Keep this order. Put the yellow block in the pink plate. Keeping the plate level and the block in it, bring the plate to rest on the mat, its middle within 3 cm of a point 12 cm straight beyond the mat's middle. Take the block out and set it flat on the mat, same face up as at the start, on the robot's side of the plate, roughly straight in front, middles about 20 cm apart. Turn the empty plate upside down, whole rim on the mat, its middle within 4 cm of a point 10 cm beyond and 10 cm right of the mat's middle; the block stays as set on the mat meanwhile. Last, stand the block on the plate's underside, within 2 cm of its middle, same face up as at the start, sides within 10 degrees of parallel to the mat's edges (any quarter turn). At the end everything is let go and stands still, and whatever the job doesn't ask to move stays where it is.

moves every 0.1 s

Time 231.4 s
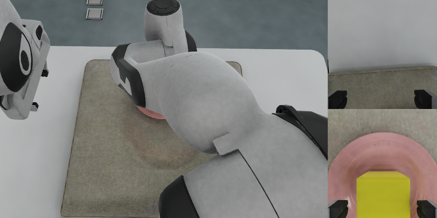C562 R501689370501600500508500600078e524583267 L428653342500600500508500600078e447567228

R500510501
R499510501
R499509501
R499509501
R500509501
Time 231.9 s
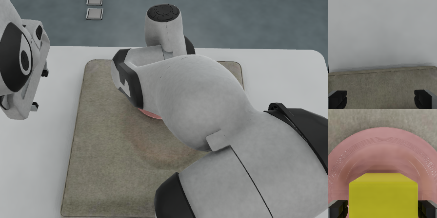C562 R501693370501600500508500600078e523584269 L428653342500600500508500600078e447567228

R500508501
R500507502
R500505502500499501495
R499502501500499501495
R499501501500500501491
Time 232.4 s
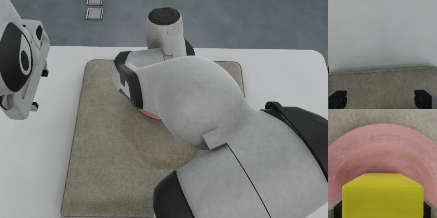C562 R501696370500600500508500600070e523585270 L428653342500600500508500600078e447567228

R499501501500500500491
R500501501500500500495
R500501501500500500491
R500501501500500500491
R500501501500500500491
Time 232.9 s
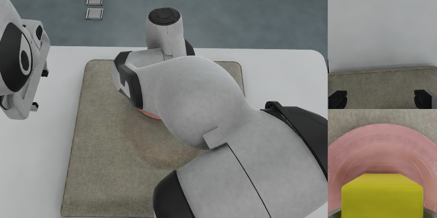C562 R501696370500600500508500600050e523585270 L428653342500600500508500600078e447567228

R499500500500500500491
R500500500500500500495
R500490499500508500491
R500479499500516500495
R499472491500518500495
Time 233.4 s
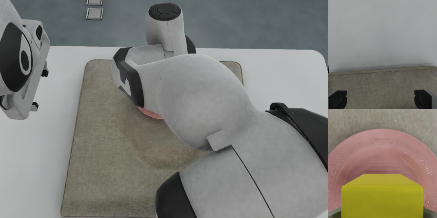C562 R501693371500600500519500598049e524584269 L428653342500600500508500600078e447567228

R498473483499518500495
R499485474500518499506
R499492471500518499500
R499498469500519500500
R499499469500519500500
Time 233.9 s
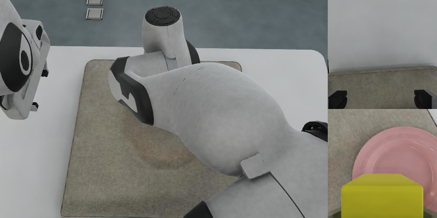C562 R499685358500600499555501584049e530576259 L428653342500600500508500600078e447567228

R500499469500518500500
R498499469501518499500
R498500469501518500500
R499500469500518500500
R500500469500518500500
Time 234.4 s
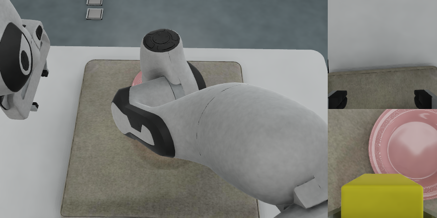C562 R499685344500600500578501563049e538571252 L428653342500600500508500600078e447567228

R500499470500518499500
R498500469500518500500
R498500469500518500500
R499503470501518500500
R498506470501518500500
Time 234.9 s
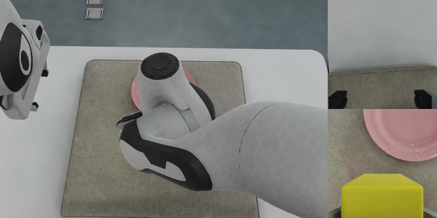C562 R498685328500600500595500530049e550567247 L428653342500600500508500600078e447567228

R499505481500510500500
R500509488500509500500
R500512492500511500500
R499516488500510500500
R498511492500507500500
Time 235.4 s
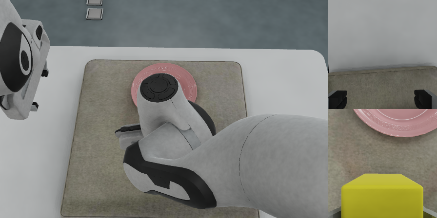C562 R498691322500600500599500512049e551567246 L428653342500600500508500600078e447567228

R499508497500506500500
R500508499500506500500
R500510499500506500500
R500509498500505500500
R500507498500505500500
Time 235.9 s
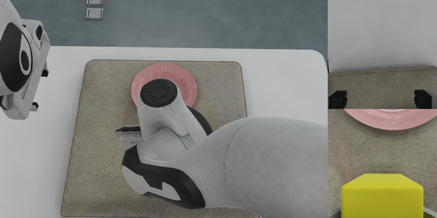C562 R498694321500600500600500503049e547568247 L428653342500600500508500600078e447567228

R500508498500505500500
R499507498500504501500
R499505499500502501529
R500502499500501500529
R501501499499500500519
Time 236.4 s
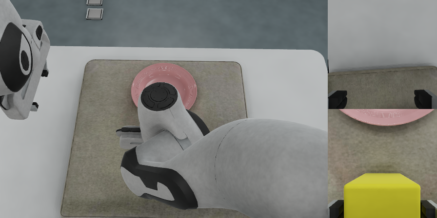C562 R497696321500600500600500497079e545568247 L428653342500600500508500600078e447567228

hold
hold
hold
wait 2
R500489500
R500479500
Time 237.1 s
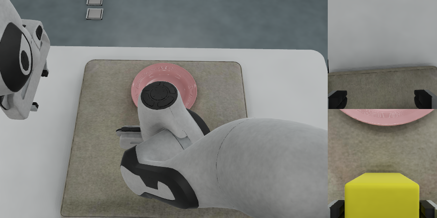C562 R497694321500600500600500497077e546568247 L428653342500600500508500600078e447567228

R497470507
R496471514
R491485524
R489496527
R488504531
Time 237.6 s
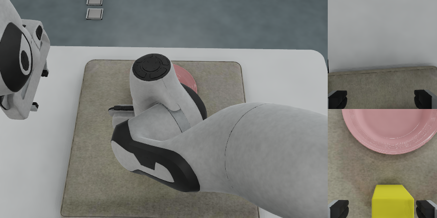C562 R494685329500600500600500497077e547568247 L428653342500600500508500600078e447567228

R488502531
R488500530500501497495
R489502530499501493495
R488504530499501492491
R487503531499502493500
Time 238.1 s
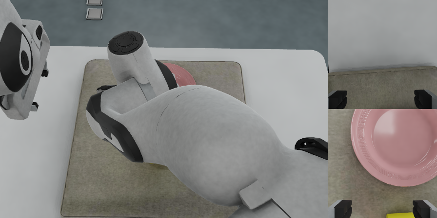C562 R487687346509600500600491496066e528576254 L428653342500600500508500600078e447567228

R489501531500502493491
R490501530499501493500
R488503530499501493495
R489503530499502493495
R493501520500502496495
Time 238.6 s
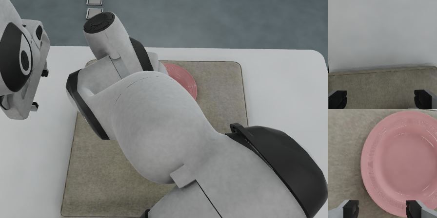C562 R481689361521598498598479494052e515586263 L428653342500600500508500600078e447567228

R494499516500501496494
R495499515500501496500
R494500518500501495500
R495502514500501497500
R497500510500501498496
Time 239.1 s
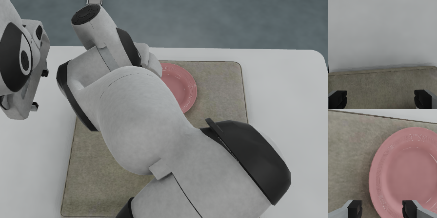C562 R478690367526596498596474493045e510593267 L428653342500600500508500600078e447567228

R498498509500501498500
R497499509
R497500508500501497500
R498499507
R498499508500500497500
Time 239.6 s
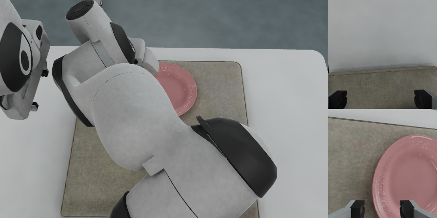C562 R477690371530595497595470492040e508597270 L428653342500600500508500600078e447567228

R499499507
R500499504
R500498502
hold
hold
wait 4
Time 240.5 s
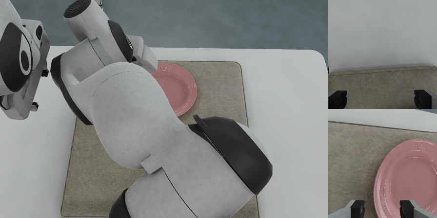C562 R476690373531595498595469492040e507599271 L428653342500600500508500600078e447567228

hold
R504509499
R507516499
R508519499
R505515500
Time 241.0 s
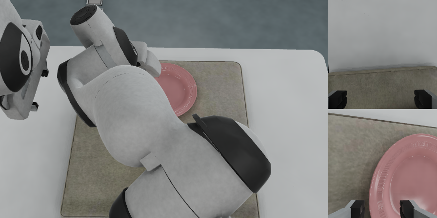C562 R479695372531595497595469492040e507599272 L428653342500600500508500600078e447567228

R502510500
R502509501
R503509501
R503509501
R502508500
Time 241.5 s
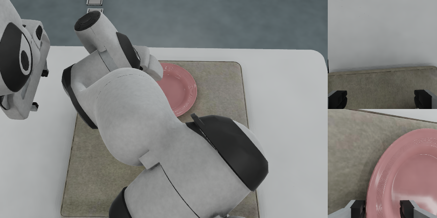C562 R480699372531595497595469492040e507600273 L428653342500600500508500600078e447567228

R502508500
R501505500
R500503501500500500493
R500501501500500500493
R500501501500500500486
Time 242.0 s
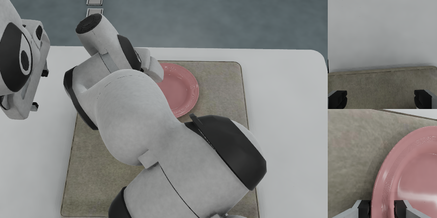C562 R481701372531595498595468492028e507601273 L428653342500600500508500600078e447567228

R500501501500500500486
R500501501500500501486
R500501501500500501489
R500501501500500500493
R500501500500500500493
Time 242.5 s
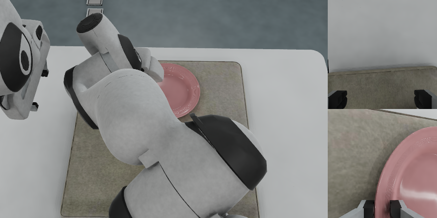C562 R481701372531595497595469492017e507601273 L428653342500600500508500600078e447567228

R500497500500500500484
R501493500500500500484
R502486500500500500484
R502482499
R503479498
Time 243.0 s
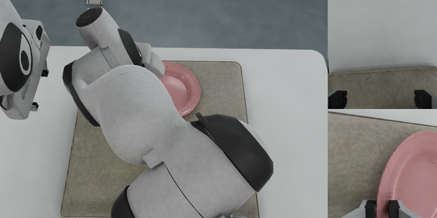C562 R481696373531595498595469492013e508598272 L428653342500600500508500600078e447567228

R503478498500500500487
R506475497500500500488
R508473497500500500489
R511470496500500500490
R513468496500500499491
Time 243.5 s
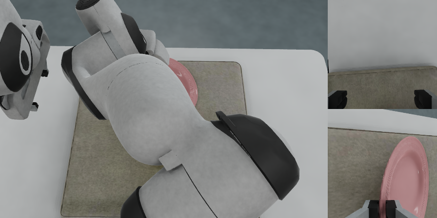C562 R485682372530595498595469492007e513592269 L428653342500600500508500600078e447567228

R516467496499500499492
R518466496499500500493
R519467496500500507495
R520466495502500515495
R521468495502500519500
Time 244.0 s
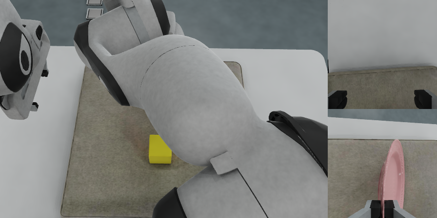C562 R494665371517598499598483492004e524581264 L428653342500600500508500600078e447567228

R521471494502500518496
R517478493501500517496
R516482493502500518496
R518486493501500518496
R519488493502500518496
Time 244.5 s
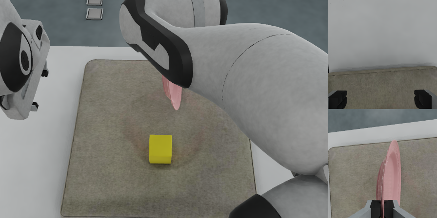C562 R502655370488599501599512491004e540572258 L428653342500600500508500600078e447567228

R517494492502500518496
R517497492502500519496
R517502492501499518496
R517502493502499518496
R517506493502500518496
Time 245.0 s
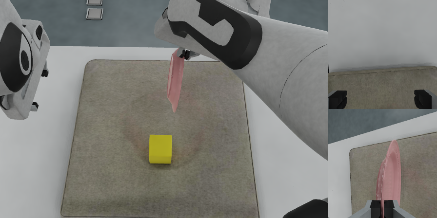C562 R513654367454589504589546492004e551569253 L428653342500600500508500600078e447567228

R517509493502500519496
R517511494502499517496
R513510496501499515496
R509508497501500512496
R507507498501499509496
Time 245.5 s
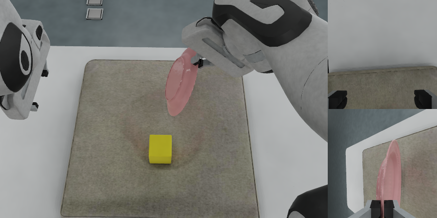C562 R520659365433574506574567494004e553569254 L428653342500600500508500600078e447567228

R505506497501499507496
R504505498500500506496
R504504498500500506496
R504504498500499505496
R504503498500499505496
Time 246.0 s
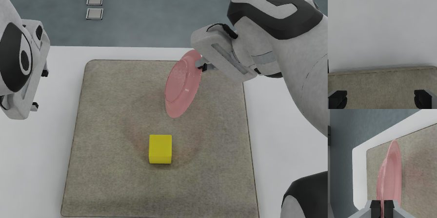C562 R523662364426567506567574494004e553570256 L428653342500600500508500600078e447567228

R504504499500500505496
R502501499500500503496
hold
R499498498
R498498498
R499498498
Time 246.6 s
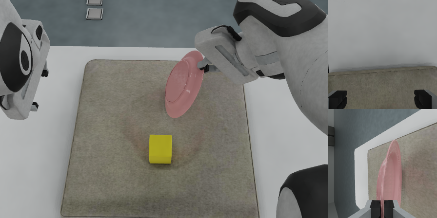C562 R524663364424565507564576494004e553570258 L428653342500600500508500600078e447567228

R499499498
hold
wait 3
R500502500
R500503500
R500501500500500500519
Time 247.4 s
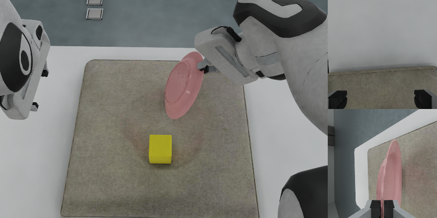C562 R524663364424565506564576494004e553570257 L428653342500600500508500600078e447567228

R499497501501500501519
R504499501501500501540
R509502499500500500522
R515509498500500500536
R516511499500499500522
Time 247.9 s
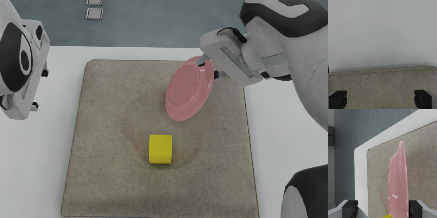C562 R527664363424564507564576494055e553570257 L428653342500600500508500600078e447567228

R517518499500500500522
R517522500500500500508
R517527499500500500506 L510503497
R518529499 L519506494
R516530500 L529509491
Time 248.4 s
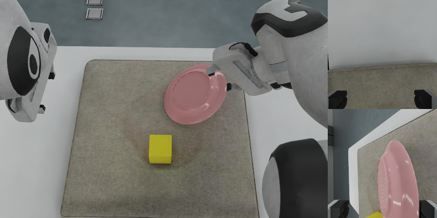C562 R537677362424565506565576494077e551574265 L433655340500600500508500600078e447567227

R513530501 L530509490
R509527501 L530510490500499500500
R507525501 L530510491
R505519501 L530509491
R504516502 L530509491500499500500
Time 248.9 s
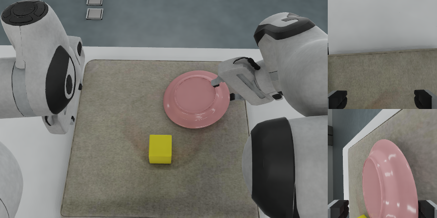C562 R541689362424565506565576494077e548578273 L449660335500600500507500600078e449569222

R502511502 L529509491
R501509501 L530510491
R506505500500500496500 L530510491500499500500
R513503500500500491500 L530510491
R517501499499500487500 L529511491
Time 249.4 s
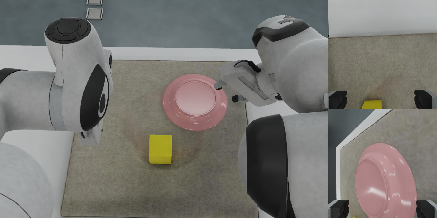C562 R545692362430571506571571494077e548579274 L464665331500600499506501600078e450569221

R516499498499500488500 L530512491501499500500
R516498497499500488500 L530513491
R517497496499500488500 L530513492
R520487494498500488500 L529513492500499499500
R522479492498501488500 L529514492
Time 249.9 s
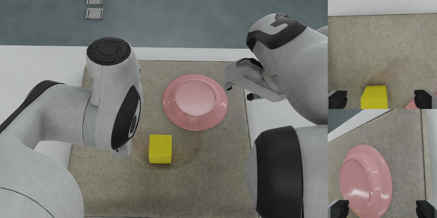C562 R554688361447585504584553493077e549575268 L479671326500600500505500600078e451569222

R525473491499501489500 L526513493500499500500
R523474490499500491500 L522512494
R520479491499500492500 L518510496
R519480493499500492500 L517510496
R517482494499500493500 L516510496
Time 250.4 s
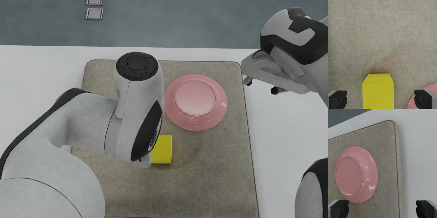C562 R565676357460592503591540492077e557570256 L489677323500600500504500600078e451568226

R514484494499500494500 L515509496
R512488495499500495500 L512507498500499500500
R507492497500500497500 L508504499
R506494498500500497500 L506505499
R506495498499500496500 L506505499
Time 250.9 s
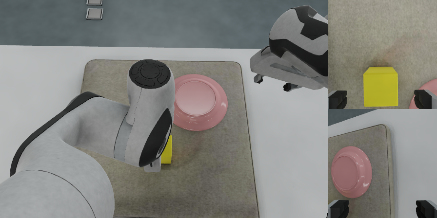C562 R570671356466594503594534492077e562568251 L494680322500600500503500600078e452568229

R505495498499500495500 L507506499
R504495498500500496500 L507505500
R504495498500500497500 L506505500
R504496498500500497500 L506505499
R504496499500500497500 L505504499
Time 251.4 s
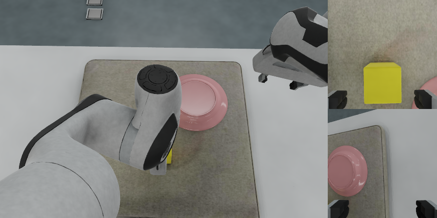C562 R573668355473596502596527492077e564567248 L497682321500600500503500600078e452568232

R503498499 L503502500
L502501501
hold
hold
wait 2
L500508501
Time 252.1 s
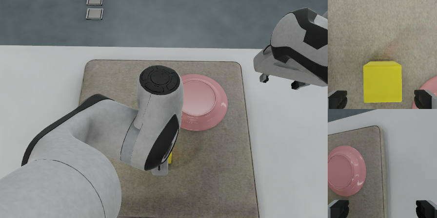C562 R573667355474597502596526492077e564567247 L498683321500600500503500600078e452568233

L500517502
L499522502500499500500
L499520502
L500514501
L501510500
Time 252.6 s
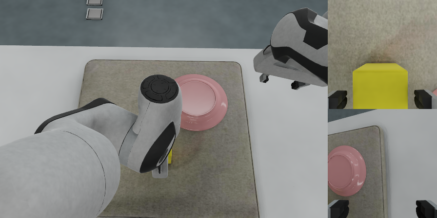C562 R573667355474597502596526492077e564567247 L498691322500600500502500600078e451567243

L500509500
L499508500
L499508500
L500508500
L500508500
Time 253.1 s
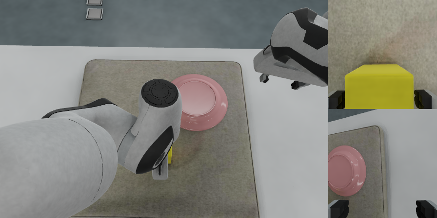C562 R573667355474597502596526492077e564567247 L498696322500600500502500600078e449567249

L500507500
L499504500500500500495
L499501500500500500495
L500500499500500500491
L500500499500500500491
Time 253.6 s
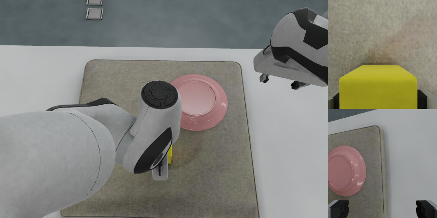C562 R573667355474597502596526492077e564567247 L498697322500600500502500600063e449567251

L500500499500500500491
L499500500500500500491
L499500500500500500491
L499500500500500500491
L499500500500500500491
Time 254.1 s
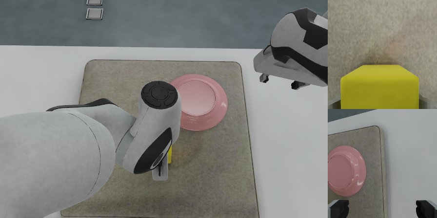C562 R573667355474597502596526492077e564567247 L498697322500600500502500600051e449567251

L500500500500500500495
L500500500500500500495
L500489500500500500495
L501478500500500500506
L506468506
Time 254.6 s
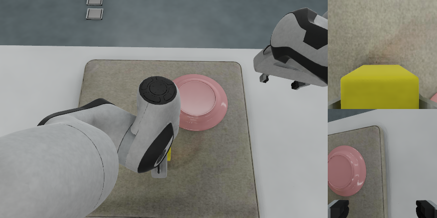C562 R573667355474597502596526492077e564567247 L498691322500600501502499600051e450567246

L511468512
L513481523
L514491527
L519500528
L520500528
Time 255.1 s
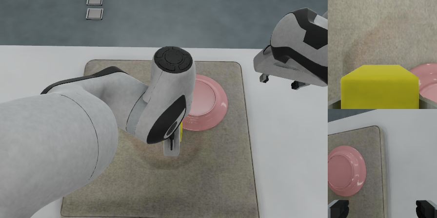C562 R573667355474597502596526492077e564567247 L505684334501600500503500600051e448568253

L519500528
L518500528
L518500529
L519500529
L519500529
